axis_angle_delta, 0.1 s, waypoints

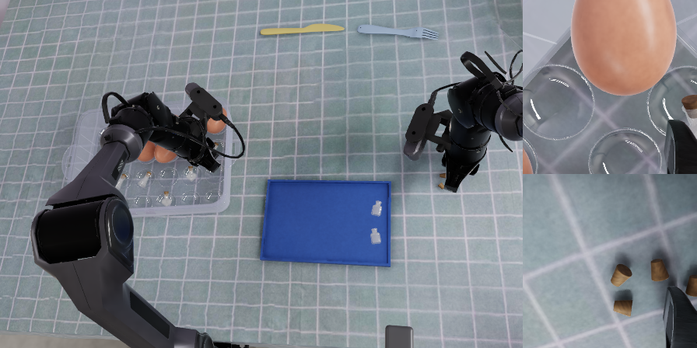R 332 -135 13, -2 -1 -100, 93 -38 -1, 13. L 370 310 29, 16 -17 -97, -69 -72 1, 17. Camera -30 7 863, 38 21 -90, 6 -98 -21

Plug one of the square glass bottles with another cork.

right position: 0.0 0.0 0.1; rotation: -0.27 -0.80 0.53 0.3; gripper: 0.5
left position: 0.0 0.0 0.1; rotation: -0.34 -0.68 0.64 0.3; gripper: 1.4
